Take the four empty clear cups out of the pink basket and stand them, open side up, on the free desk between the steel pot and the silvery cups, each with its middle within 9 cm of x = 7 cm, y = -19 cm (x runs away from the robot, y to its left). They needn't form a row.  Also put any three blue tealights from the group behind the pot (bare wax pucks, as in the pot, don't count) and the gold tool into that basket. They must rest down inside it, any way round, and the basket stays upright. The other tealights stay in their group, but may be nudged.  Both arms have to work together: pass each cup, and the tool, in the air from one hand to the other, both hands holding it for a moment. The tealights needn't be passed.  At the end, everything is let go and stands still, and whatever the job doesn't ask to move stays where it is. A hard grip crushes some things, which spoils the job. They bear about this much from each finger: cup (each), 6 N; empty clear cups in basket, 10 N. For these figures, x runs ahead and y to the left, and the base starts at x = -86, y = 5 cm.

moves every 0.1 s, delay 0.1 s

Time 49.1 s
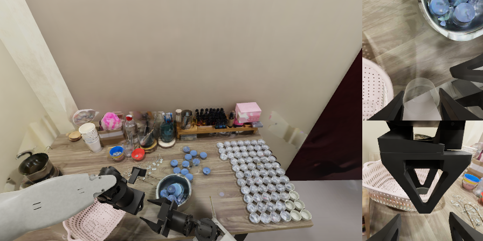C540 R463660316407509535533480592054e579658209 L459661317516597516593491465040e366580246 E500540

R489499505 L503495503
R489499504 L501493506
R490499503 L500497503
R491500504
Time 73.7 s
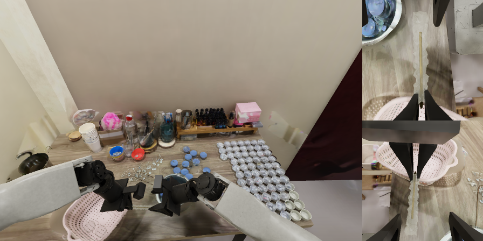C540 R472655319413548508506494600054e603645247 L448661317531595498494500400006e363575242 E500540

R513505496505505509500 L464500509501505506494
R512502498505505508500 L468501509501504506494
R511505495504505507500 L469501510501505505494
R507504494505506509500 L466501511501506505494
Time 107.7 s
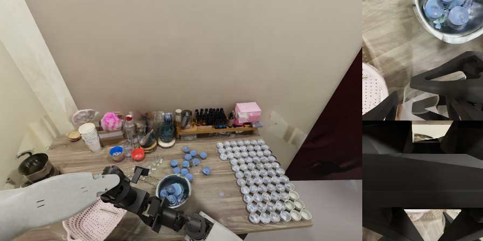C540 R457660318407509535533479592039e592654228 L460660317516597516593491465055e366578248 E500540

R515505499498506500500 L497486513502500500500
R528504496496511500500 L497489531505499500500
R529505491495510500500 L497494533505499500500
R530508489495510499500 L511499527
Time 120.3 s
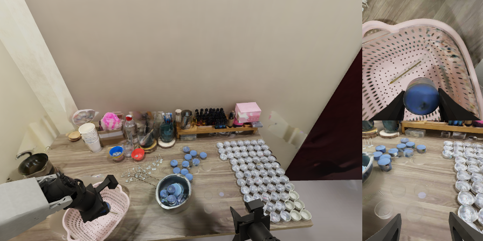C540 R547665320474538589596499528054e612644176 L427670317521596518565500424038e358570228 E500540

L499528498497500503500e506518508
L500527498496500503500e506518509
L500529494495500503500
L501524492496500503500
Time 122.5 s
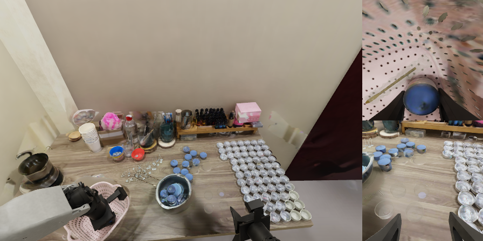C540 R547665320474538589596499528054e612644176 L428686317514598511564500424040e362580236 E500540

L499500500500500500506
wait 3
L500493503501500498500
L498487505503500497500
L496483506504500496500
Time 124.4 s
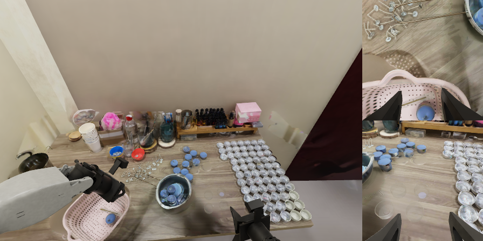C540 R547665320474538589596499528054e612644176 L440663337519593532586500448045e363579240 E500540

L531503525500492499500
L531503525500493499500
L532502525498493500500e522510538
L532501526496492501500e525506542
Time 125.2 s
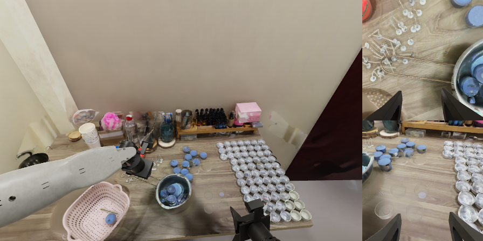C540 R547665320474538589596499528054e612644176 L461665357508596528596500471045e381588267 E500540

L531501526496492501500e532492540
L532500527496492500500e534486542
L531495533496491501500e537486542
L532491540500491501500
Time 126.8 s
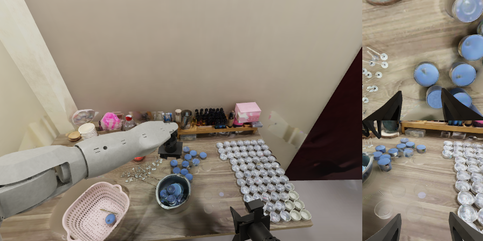C540 R547665320474538589596499528054e612644176 L485675381500598518600501492045e415591295 E500540

L508502504
L506501503
L504499501
L502499500
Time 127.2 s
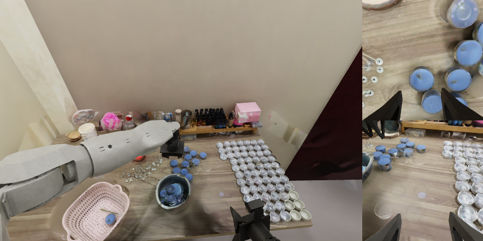C540 R547665320474538589596499528054e612644176 L486676383500598518600501492045e417592296 E500540

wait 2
L501510499499500500506
L501518498499500500506
L501521497
L501515495
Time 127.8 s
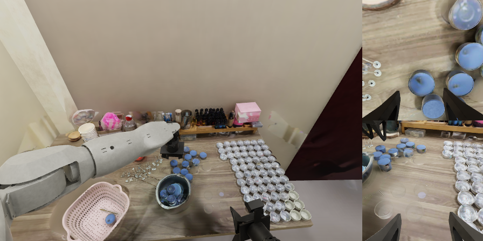C540 R547665320474538589596499528054e612644176 L487680382501599517600501492050e418593296 E500540

L501512497e502511496
L501510500e503511496
L501511499
L501511497
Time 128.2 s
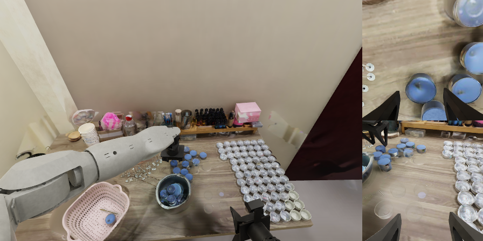C540 R547665320474538589596499528054e612644176 L487684382501598517600501493050e419596295 E500540

L501510499
L501509500
L501508500
L502507499
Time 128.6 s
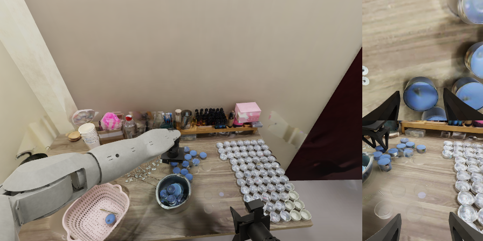C540 R547665320474538589596499528054e612644176 L487687382501599517600501493050e420598295 E500540

L501504499
L501502499
hold
hold
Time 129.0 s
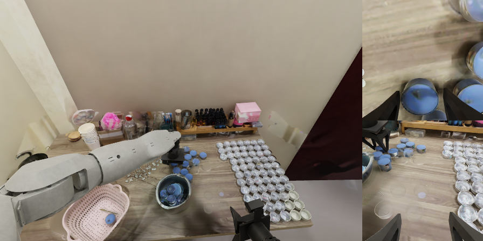C540 R547665320474538589596499528054e612644176 L487688382501599517600501492050e421598294 E500540

L501500499500501500485
L501500499500501500485
L500500500500500500492
hold
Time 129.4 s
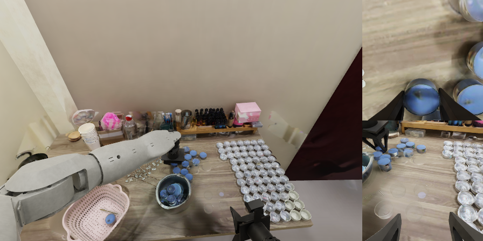C540 R547665320474538589596499528054e612644176 L487688382501599517600501492038e421598295 E500540

hold
hold
L500500500500500500507
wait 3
L500497501
L500493502
L500488503
L499483505
L499478507
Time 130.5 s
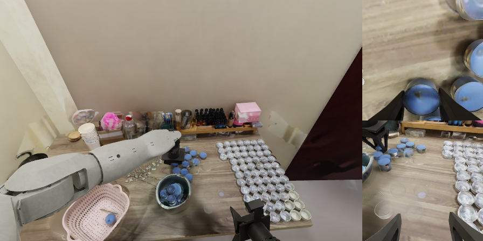C540 R547665320474538589596499528054e612644176 L488686382501599516600500492038e420597295 E500540

L497474509
L493461503504502500500
L489451496507505499500
L480460487505506499500
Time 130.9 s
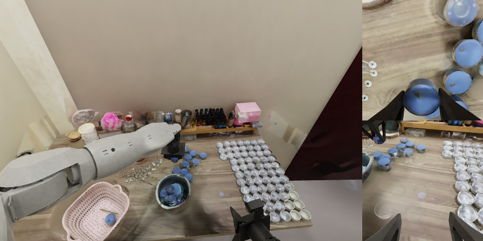C540 R547665320475538589596499528054e612644176 L488673381503598519599500487038e415593294 E500540

L470474483503504500500
L469485481501503501500
L470493476500504501500e466484483
L471496475500504500500e467484482
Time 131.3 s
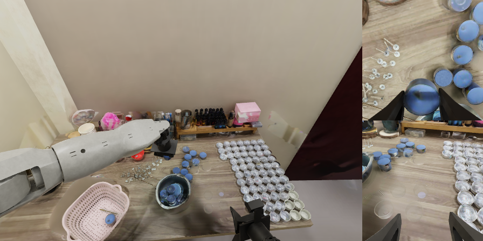C540 R547665320474538589596499528054e612644176 L477666373503598521598501481038e401587288 E500540

L473493477501503500500
L471491480503503499500
L470494477505503499500
L471496475505503499500
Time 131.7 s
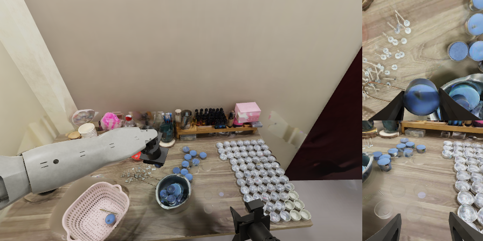C540 R547665320474538589596499528054e612644176 L468664364506597525597501475038e389583279 E500540

L470498473502503499500
L470500472500503500500
L471498474500503500500
L472497475502503500500
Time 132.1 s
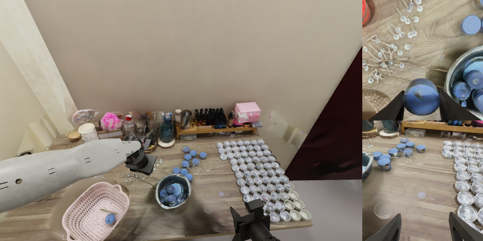C540 R547665320474538589596499528054e612644176 L458663354508596527595500470038e378580268 E500540

L471497474504503499500
L472499473504503499500
L470500472502502499500e477497461
L470499472500502500500e480497462
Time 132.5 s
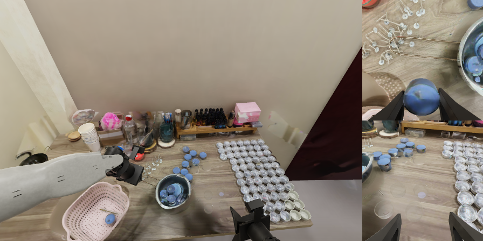C540 R547665320474538589596499528054e612644176 L449662344511594531594500465038e369577255 E500540

L472499472499503500500
L471500472499503500500
L471497474500503500500
L471497474500503501500
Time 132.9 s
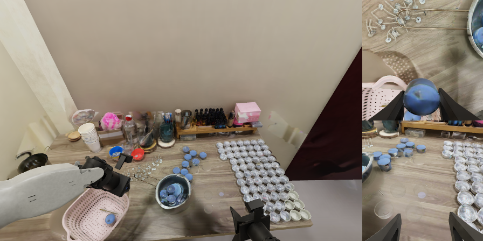C540 R547665320474538589596499528054e612644176 L439661333514594530592500460038e363574242 E500540

L471498473500503501500
L472498472500503500500
L472497473500502500500
L470501474500503501500
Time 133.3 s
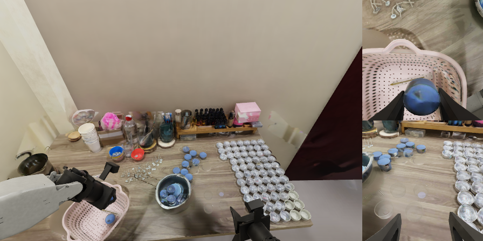C540 R547665320474538589596499528054e612644176 L429661323515595529589500455038e358569229 E500540

L471504474500504501500
L473505475500503501500
L481517481498501501500
L488529489496500502500
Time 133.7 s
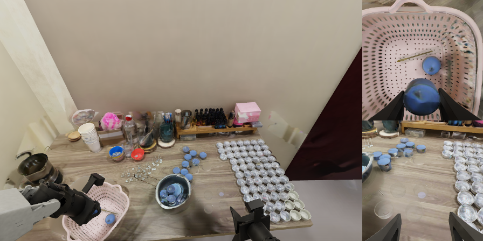C540 R547665320474538589596499528054e612644176 L419663313515595528587501451038e356566220 E500540

L495534493495500502500
L500530497496501502500
L501525500497500502500
L500521502497500502500e504516509
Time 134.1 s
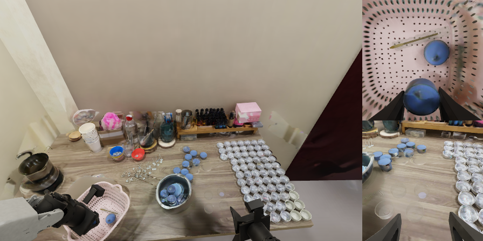C540 R547665320474538589596499528054e612644176 L418676311512597521587500450038e357569222 E500540

L500517502498500502500e504515506
L500518498497500502500e504514505
L498521494496500502500e503513505
L500519493496500501500
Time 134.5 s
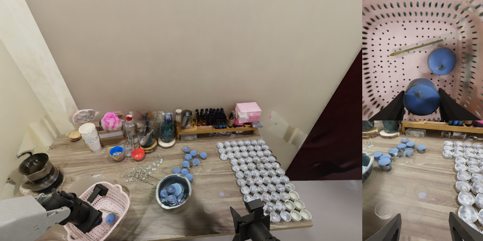C540 R547665320474538589596499528054e612644176 L418680312511597520587500451038e358572225 E500540

L500512496497500501500
L499507501
L499506503499500502500
L499507502
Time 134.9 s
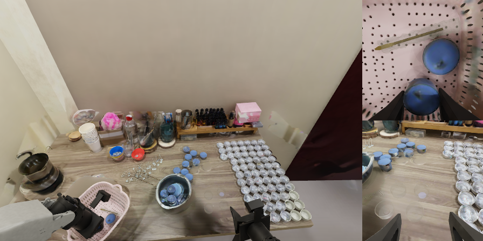C540 R547665320474538589596499528054e612644176 L418685310509598516587500450038e358575226 E500540

L500504502
hold
hold
hold
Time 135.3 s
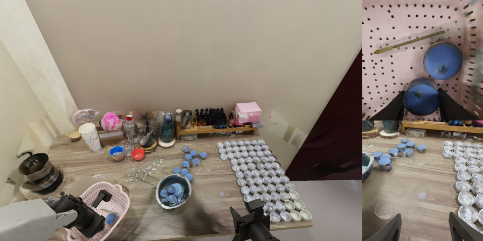C540 R547665320474538589596499528054e612644176 L418686311509598515587500450038e359576227 E500540

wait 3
L499500500499500500514
L499500500499500500508
hold
hold
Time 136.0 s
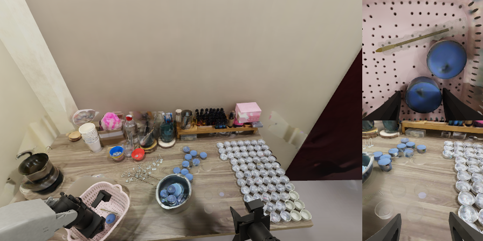C540 R547665320474538589596499528054e612644176 L418686311508599515587500450047e359576227 E500540

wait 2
L501493504502500499500
L501487507504500498500
L500483509505500497500
L498481510505500498500
L498480511504499498500
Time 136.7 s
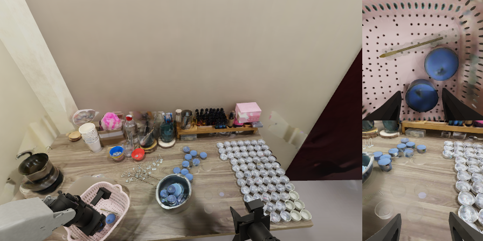C540 R547665320474538589596499528054e612644176 L418682313511597519587500450047e358574226 E500540

L500478511504500498500
L505465512504499498500
L508453511503499499500
L517462516505499498500
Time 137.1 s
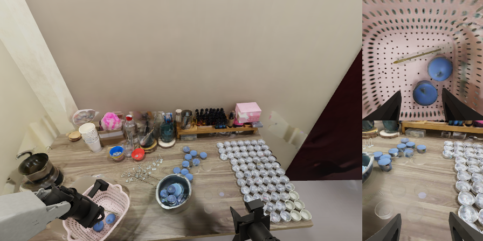C540 R547665320474538589596499528054e612644176 L421669317514596523587499451047e358572225 E500540

L523478522507499497500
L525491519506499497500
L530498518503500498500
L531500522502499499500
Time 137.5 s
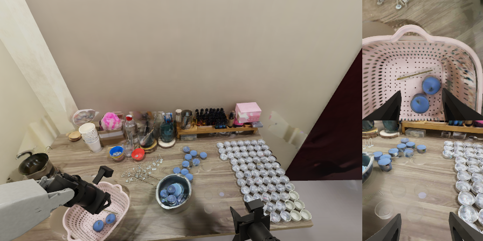C540 R547665320474538589596499528054e612644176 L429663325516594531588501453047e359573229 E500540

L532500523
L531500524502500499500
L530500524
L528501522502500499500
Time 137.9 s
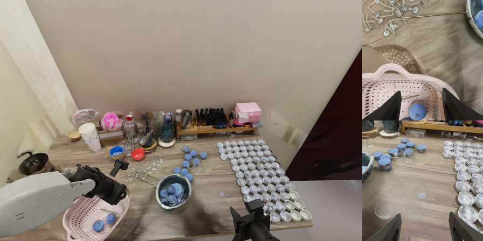C540 R547665320474538589596499528054e612644176 L441664333517593532589500454047e363579240 E500540

L530500523500500500500
L530501523498499501500
L530500523497499501500e519505538
L533499524e519501537
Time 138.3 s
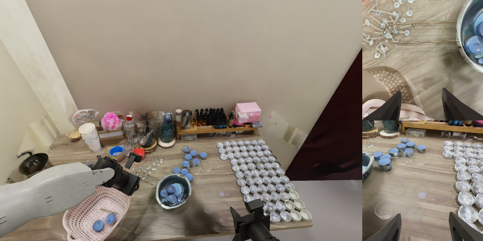C540 R547665320474538589596499528054e612644176 L452665341516594530589499455047e369584251 E500540

L532497527501500500500e520501536
L528495530504499500500
L531496526503499499500
L531500523
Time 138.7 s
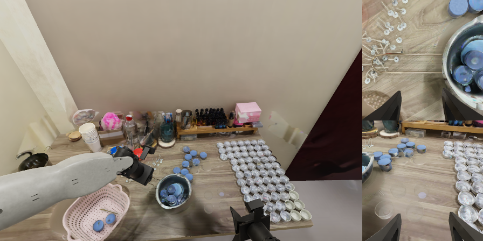C540 R547665320474538589596499528054e612644176 L463664351516593532590500456047e377586264 E500540

L529502522501500499500e521501528
L530501522502500499500e522499528
L530497525
L529495527503499499500
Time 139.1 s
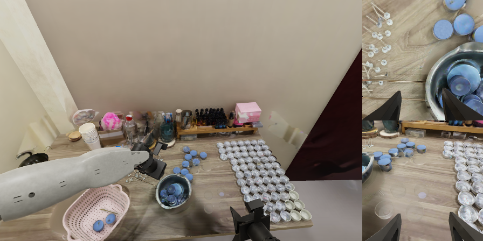C540 R547665320474538589596499528054e612644176 L474667359516593532590500456047e386588273 E500540

L531498524500499500500
L530502522498499501500
L530501522498499502500
L531503523e532498527
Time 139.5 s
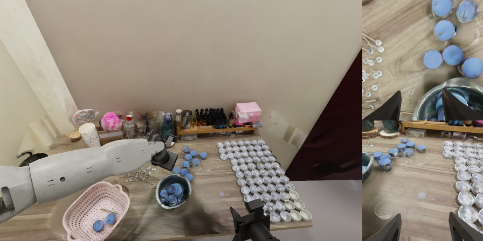C540 R547665320474538589596499528054e612644176 L485667368514594532591500458047e396590283 E500540

L531506522e530499524
L526506522
L518503513501500499500
L513507509500500500500
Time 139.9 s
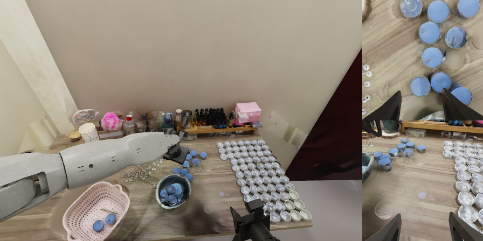C540 R547665320474538589596499528054e612644176 L495669375514594532591501458047e406591290 E500540

L510510508498500500500
L507511509
L510509505498500501500
L509508503
